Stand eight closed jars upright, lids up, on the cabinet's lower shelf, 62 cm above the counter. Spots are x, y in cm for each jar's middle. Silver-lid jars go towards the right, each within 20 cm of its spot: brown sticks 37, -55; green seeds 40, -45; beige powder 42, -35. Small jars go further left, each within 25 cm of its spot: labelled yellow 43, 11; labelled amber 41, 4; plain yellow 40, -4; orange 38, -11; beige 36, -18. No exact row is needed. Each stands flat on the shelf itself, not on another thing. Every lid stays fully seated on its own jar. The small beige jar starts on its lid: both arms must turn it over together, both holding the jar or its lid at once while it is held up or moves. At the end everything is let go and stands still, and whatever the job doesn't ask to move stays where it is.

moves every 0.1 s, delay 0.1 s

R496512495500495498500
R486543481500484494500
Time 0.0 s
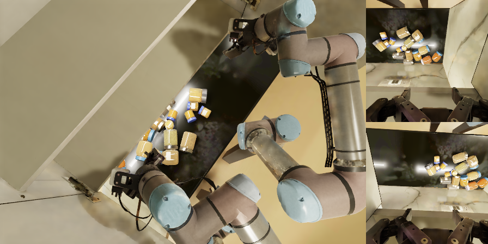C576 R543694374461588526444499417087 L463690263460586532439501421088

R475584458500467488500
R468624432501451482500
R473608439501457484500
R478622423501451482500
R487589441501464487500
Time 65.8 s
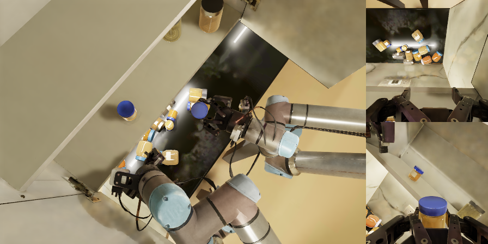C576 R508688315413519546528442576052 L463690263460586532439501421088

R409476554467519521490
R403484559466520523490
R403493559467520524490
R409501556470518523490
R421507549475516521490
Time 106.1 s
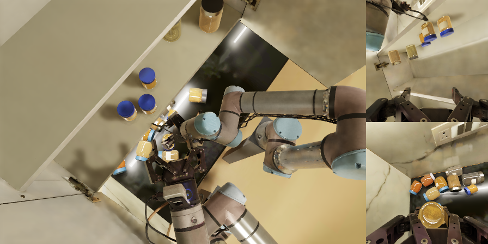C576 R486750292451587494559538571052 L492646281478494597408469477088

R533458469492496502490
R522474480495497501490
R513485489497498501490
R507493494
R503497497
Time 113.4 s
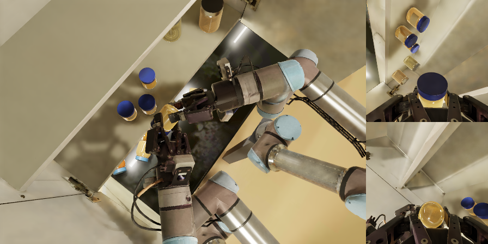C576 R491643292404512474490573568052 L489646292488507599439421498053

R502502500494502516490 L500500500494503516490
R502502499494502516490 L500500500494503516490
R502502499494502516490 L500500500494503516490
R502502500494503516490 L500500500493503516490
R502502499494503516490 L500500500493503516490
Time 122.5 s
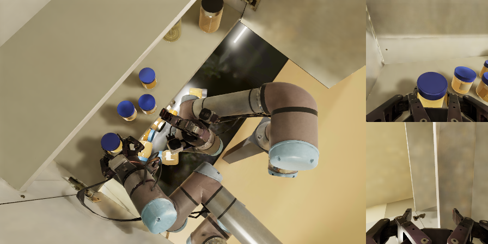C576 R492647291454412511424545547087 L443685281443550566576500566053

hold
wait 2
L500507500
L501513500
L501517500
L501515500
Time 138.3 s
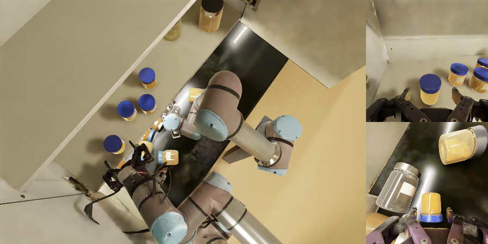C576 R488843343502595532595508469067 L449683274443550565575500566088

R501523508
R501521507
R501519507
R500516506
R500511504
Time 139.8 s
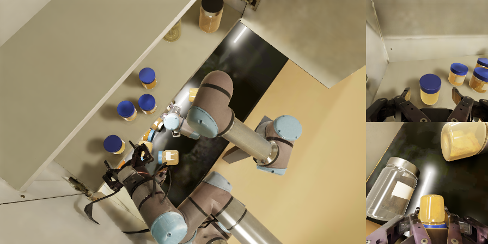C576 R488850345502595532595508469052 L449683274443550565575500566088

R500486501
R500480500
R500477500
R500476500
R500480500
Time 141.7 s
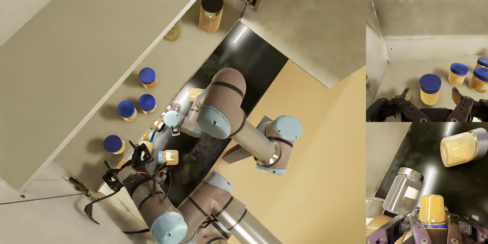C576 R486835344497596529593513466052 L449683274443550565575500566088

R470414476485510524490
R470399470483511527490
R471385463480511530490
R475373456478511532490
R483399464483508525490
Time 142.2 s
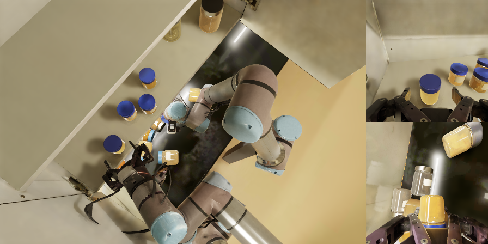C576 R477807335473595514583530453052 L449683274443550565575500566088

R489392459481507526490
R495386453480506527490
R502372443477506531490
R504396452481504525490
R511390445480503526490
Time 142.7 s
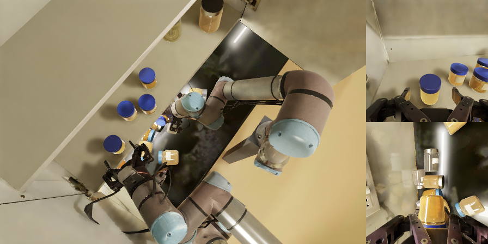C576 R474772322447585497568541440052 L449683274443550565575500566088

R519387439479501526490
R518411450483500521490
R526404442481499522490
R534403435480497523490
R543397425478495525490
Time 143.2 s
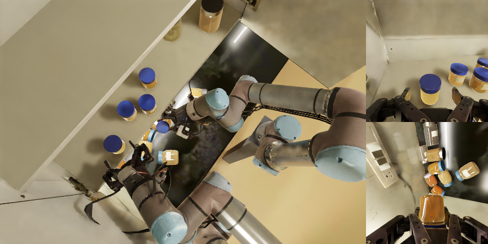C576 R480742305428568483558543431052 L449683274443550565575500566088

R536420439483496520490
R542422435483494520490
R547428433483493519490
R553430429483491519490
R556434427483490519490
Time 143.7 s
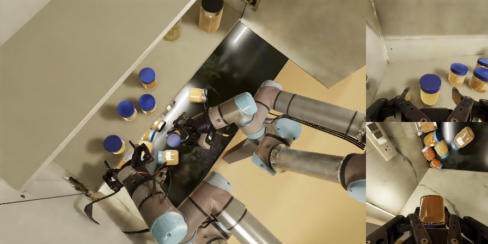C576 R492717285417545467552542426052 L449683274443550565575500566088

R556443429485489517490
R553453436487489515490
R547464444489490512490
R539473455492492509490
R528482468494494506490
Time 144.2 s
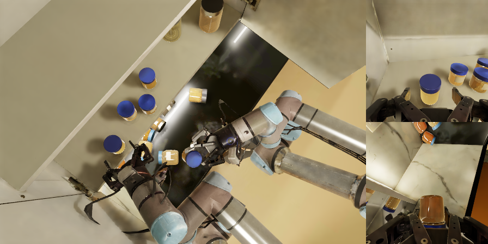C576 R508701266416526453554540426052 L449683274443550565575500566088

R518489480496496504490
R510494489498498502490
R505497494
R503499497
hold
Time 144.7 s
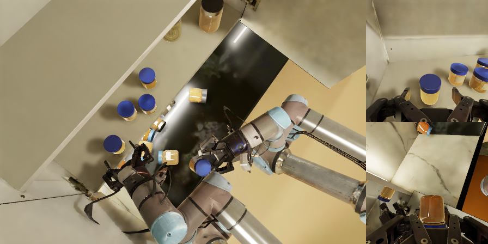C576 R513698261416522450555539426052 L449683274443550565575500566088

hold
hold
hold
R493497509499501499490
R477487534496506495490
R457475572492513491490
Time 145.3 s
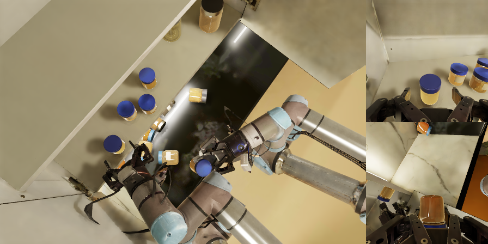C576 R512698262416522450555539426052 L449683274443550565575500566088

R439461616487521486490
R448466603488519488490
R445461633485523486490
R462471602488518490490
R463468628485521489490
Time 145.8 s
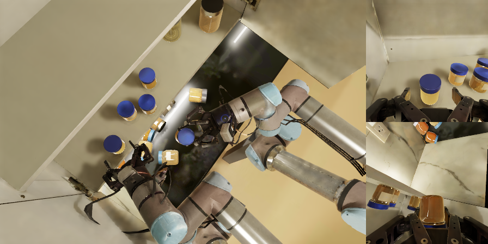C576 R496688292411528464543522412052 L449683274443550565575500566088

R475476599488516492490
R478473620486519491490
R484475623485519491490
R489480599488516493490
R494484583490513495490
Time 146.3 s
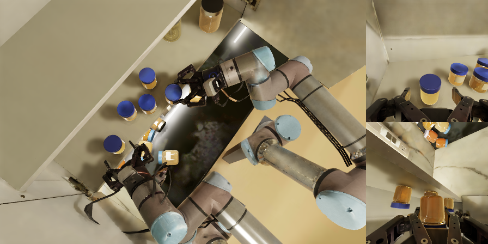C576 R489681326408533477526506404052 L449683274443550565575500566088

R497490553494508497490
R499494533496505498490
R500496518498503499490
R500497509
R500498505
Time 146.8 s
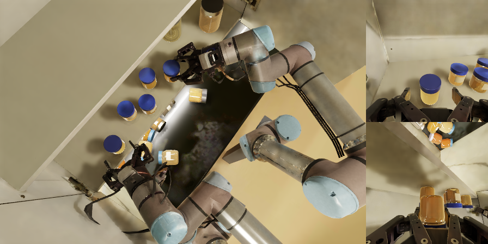C576 R488679339408534482520500402052 L449683274443550565575500566088

R500499503
R500499502
R500499502
R499499502
R499499502
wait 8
R501507500
R501513500
R501519500
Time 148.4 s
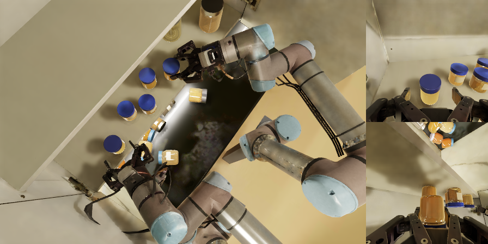C576 R488679340408534482519500402052 L449683274443550565575500566088

R500523500
R500525500
R500525500
R500522499
R500518499
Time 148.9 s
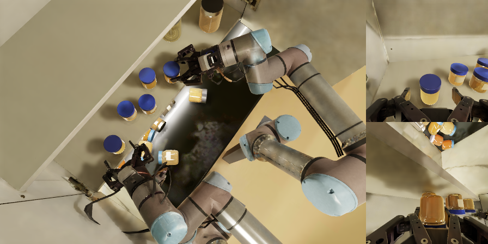C576 R488685340408534482519500402052 L449683274443550565575500566088

R500514499
R500510499
R500507500
R501505500500500500515
R501504500500500500515
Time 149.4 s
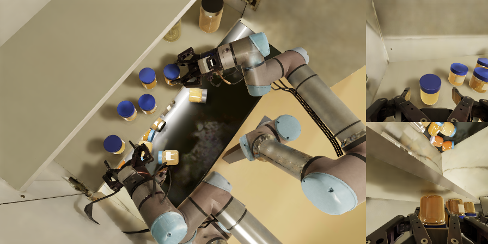C576 R488688340408534482519500402052 L449683274443550565575500566088

R501503500500500500515
R500502500500500500515
R505498501500500500535
R509493501500500500523
R514490502500500500520
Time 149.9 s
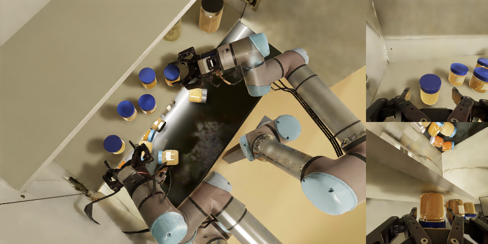C576 R489688340408534482519500402071 L449683274443550565575500566088

R516486503500500500520
R518484503500500500513
R518484503
R519483503
R519483503
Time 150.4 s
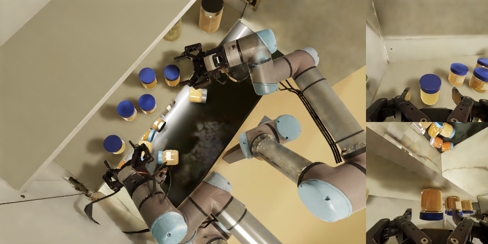C576 R493684341408535482519500402087 L449683274443550565575500566088

R515486503
R511490502
R507494501
R504497500
R502499500
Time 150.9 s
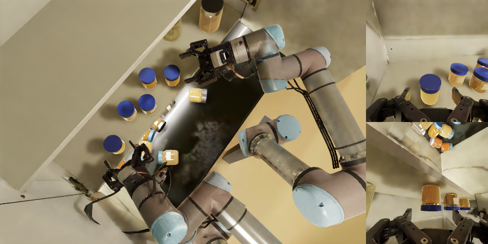C576 R497681341408535482519500402087 L449683274443550565575500566088

hold
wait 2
R503503496503500500500
R509512487510499498500
R519526475521498496500
R529544463532496493500
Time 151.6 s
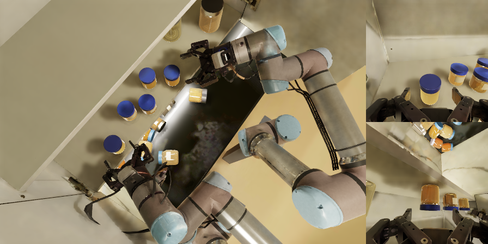C576 R498682340408536483519505402087 L449683274443550565575500566088

R538559456542494490500
R544570454547493488500
R545575458548492486500
R541572466543493487500
R532559476534494489500
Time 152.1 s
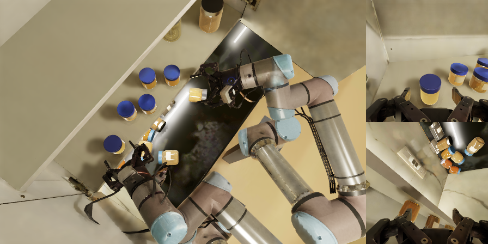C576 R510700327413550497528544415087 L449683274443550565575500566088

R522541486523496492500
R513525493514498495500
R507514497507499497500
R504507498503500498500
R502504499
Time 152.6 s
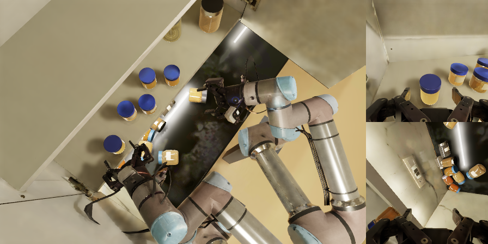C576 R515709323417555505534558426087 L449683274443550565575500566088

R501502499
R500502500
hold
hold
hold
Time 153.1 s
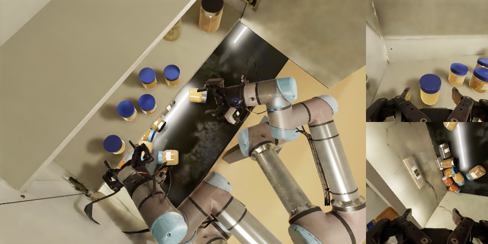C576 R515710323417555505534558426087 L449683274443550565575500566088

hold
hold
hold
R500503500500498500500
R498509501500495498500
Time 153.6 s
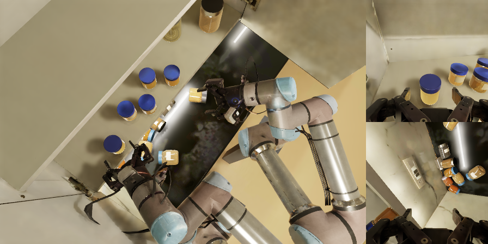C576 R515710323417556505535558426087 L449683274443550565575500566088

R494519503500490496500
R490532504499484493500
R487546503499478490500
R484560500498472488500
R483573495498467487500
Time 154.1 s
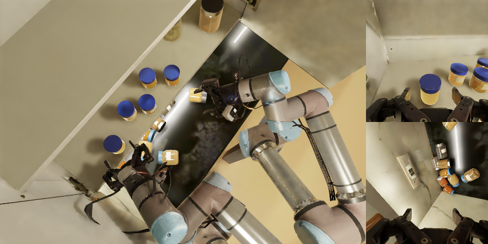C576 R513719324421561493548554431087 L449683274443550565575500566088

R483584488497462486500
R485591480496459487500
R488595472496457488500
R493595465495457490500
R497590462494460492500
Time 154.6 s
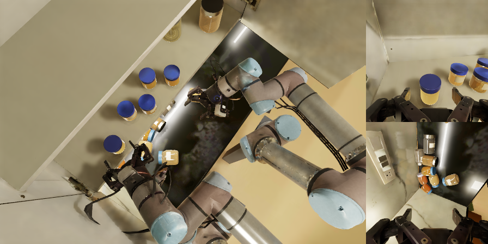C576 R508745319440570461579543456087 L449683274443550565575500566088

R502581461494464494500
R504567465494470496500
R505550473496477498500
R503532482497485499500
R502518490499491500500
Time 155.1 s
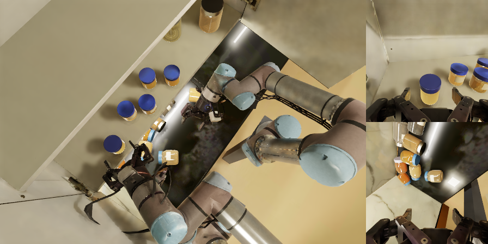C576 R509767309460570441591536481087 L449683274443550565575500566088

R501508495499495500500
R500503498
hold
hold
R499499501
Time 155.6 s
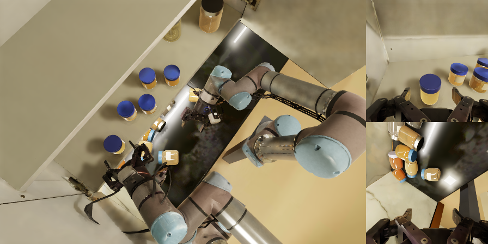C576 R510769307463570439592536485087 L449683274443550565575500566088

R499498501
R499498502
R499499501
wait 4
R497501504502499501500
R492509511506494502500
R483522521512487503500
R472538533519478505500
R460557543525470506500
R447575550530463508500
